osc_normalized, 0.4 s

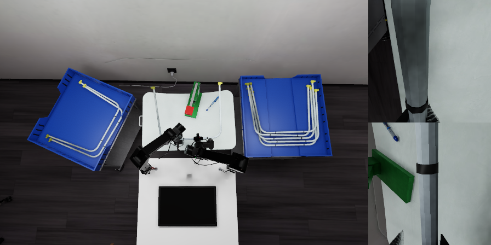R 206 -70 147, 67 -3 -74, -74 -1 -67, 33. L 201 49 136, -4 -25 -97, 100 3 -5, 13. Camera 6 3 1712, 20 1 -98, -3 -100 -2

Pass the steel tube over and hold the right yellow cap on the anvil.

[-0.080, -0.002, 0.260, 0.014, 0.009, -0.004, 0.24, -0.012, 0.106, 0.002, 0.004, 0.001, -0.030, 1.00]
